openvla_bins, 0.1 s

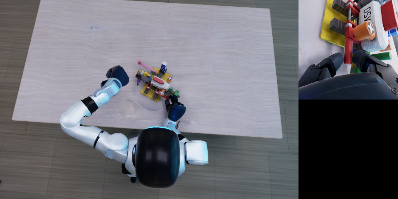R 105 -6 972, -33 -64 70, 31 -77 -56, 14, tips -15 80 126, -14 101 124, -51 51 54. L -178 -80 848, -65 7 76, 65 -47 60, 85, tips 11 33 126, 10 132 134, 43 43 56. Camera 996, 0 -23 -97

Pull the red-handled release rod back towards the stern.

130 129 128 128 128 128 0 128 128 128 128 128 128 128 128 128 128 128 128 128 128 128 244 128 128 128 128 128 128 128 128 128
